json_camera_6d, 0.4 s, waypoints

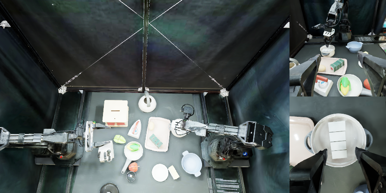R 232 196 1207, 2 19 98, 98 17 -5, 49. L -187 198 988, 100 -6 5, 7 90 -43, 68. Camera 1257, 2 -43 -90
{"right": {"position": [0.232, 0.196, 1.207], "rotation": [0.180, -0.967, 0.180, 0.984, 0.173, -0.052], "gripper": 0.049}, "left": {"position": [-0.187, 0.198, 0.988], "rotation": [0.016, -0.428, -0.904, 0.073, 0.902, -0.426], "gripper": 0.068}}

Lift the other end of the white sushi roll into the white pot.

{"right": {"position": [0.258, 0.200, 1.148], "rotation": [0.163, -0.969, 0.188, 0.986, 0.154, -0.057], "gripper": 0.049}, "left": {"position": [-0.187, 0.198, 0.988], "rotation": [0.015, -0.429, -0.903, 0.073, 0.901, -0.427], "gripper": 0.068}}
